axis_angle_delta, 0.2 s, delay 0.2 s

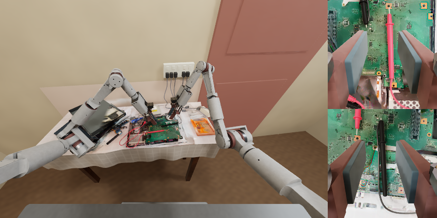R 611 -41 114, -9 41 -91, 97 22 1, 28. L 567 59 113, 6 -42 -91, -99 -14 0, 28. Base. Head 0 39. Camera 110 0 579, 77 0 -64, 0 -100 0

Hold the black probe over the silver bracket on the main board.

right position: 0.1 0.2 -1.6; rotation: -0.70 0.04 0.72 2.2; gripper: 2.8
left position: -0.7 -0.7 -1.5; rotation: 0.72 -0.12 0.69 1.6; gripper: 2.8
base: 0.0 0.0 0.0
